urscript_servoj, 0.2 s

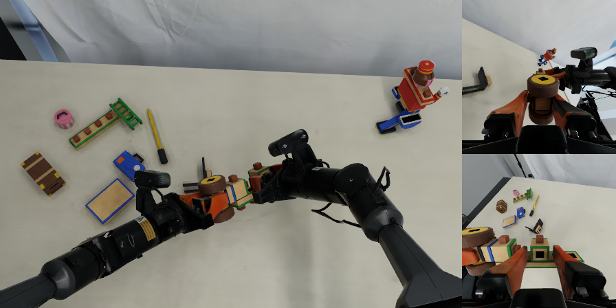R joints 7 96 -57 60 38 -61, 355 -91 176, 37 61 -70, 60 -73 -32, 50. L joints -40 85 -35 31 -29 -72, 295 5 202, 59 -74 -34, -38 -62 69, 42. Camera -17 -42 989, 46 2 -89, 4 -100 0
servoj([0.1192, 1.6820, -0.9965, 1.0491, 0.6552, -1.0699]) # right
rq_move(128) # right
servoj([-0.6947, 1.4846, -0.6036, 0.5492, -0.5127, -1.2625]) # left
rq_move(147) # left

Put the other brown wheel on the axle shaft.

servoj([0.1315, 1.6985, -0.9991, 1.0724, 0.6360, -1.0921]) # right
rq_move(130) # right
rq_move(255) # left
